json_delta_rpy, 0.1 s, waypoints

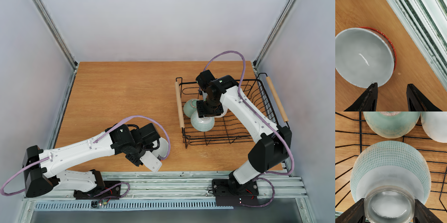R 276 -174 180, 12 4 -99, 12 -99 -2, 46. L 107 83 146, 10 -20 -97, -78 59 -20, 32. Camera -151 2 941, 51 -1 -86, -1 -100 1

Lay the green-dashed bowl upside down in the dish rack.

{"right": {"position": {"x": -8.1, "y": -7.0, "z": 2.3}, "rotation": {"roll": -2.0, "pitch": 2.0, "yaw": -1.7}, "grip": 0.42}, "left": {"position": {"x": 4.8, "y": 5.9, "z": -1.6}, "rotation": {"roll": 1.7, "pitch": -1.7, "yaw": 0.1}, "grip": 0.35}}
